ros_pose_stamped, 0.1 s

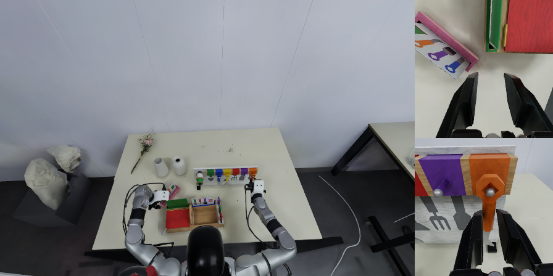R 422 -256 154, 98 -1 -19, -1 -100 -2, 14. L 319 249 115, 3 -23 -97, -100 -7 -1, 30. Camera -54 -19 1076, 65 0 -76, -4 -100 -3
right_pose: {position: {x: 0.4215, y: -0.2563, z: 0.1539}, orientation: {x: -0.772, y: 0.010, z: -0.635, w: 0.004}}
right_gripper: {position: 0.0137}
left_pose: {position: {x: 0.3187, y: 0.2492, z: 0.1148}, orientation: {x: 0.727, y: -0.677, z: 0.090, w: 0.075}}
left_gripper: {position: 0.0299}

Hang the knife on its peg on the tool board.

right_pose: {position: {x: 0.4278, y: -0.2565, z: 0.1510}, orientation: {x: -0.773, y: 0.006, z: -0.634, w: 0.003}}
right_gripper: {position: 0.0000}
left_pose: {position: {x: 0.3185, y: 0.2490, z: 0.1150}, orientation: {x: 0.726, y: -0.677, z: 0.091, w: 0.075}}
left_gripper: {position: 0.0300}
